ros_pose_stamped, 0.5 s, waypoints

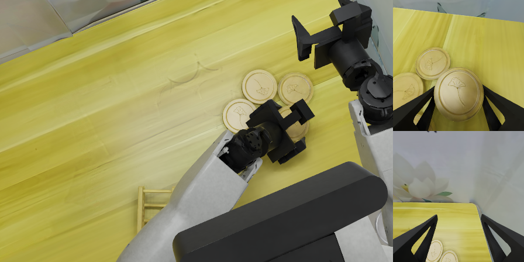R 446 -291 256, 94 0 -34, 1 -100 2, 89. L 304 -211 15, 12 -67 -73, -98 -18 0, 79. Camera 167 64 1249, 16 -7 -98, -38 -92 0
right_pose: {position: {x: 0.4459, y: -0.2908, z: 0.2558}, orientation: {x: 0.819, y: 0.009, z: 0.573, w: 0.005}}
right_gripper: {position: 0.0895}
left_pose: {position: {x: 0.3037, y: -0.2107, z: 0.0149}, orientation: {x: 0.715, y: -0.596, z: 0.281, w: 0.234}}
left_gripper: {position: 0.0790}

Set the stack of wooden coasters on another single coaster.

right_gripper: {position: 0.0893}
left_pose: {position: {x: 0.3223, y: -0.2265, z: 0.0392}, orientation: {x: 0.641, y: -0.672, z: 0.258, w: 0.267}}
left_gripper: {position: 0.0684}
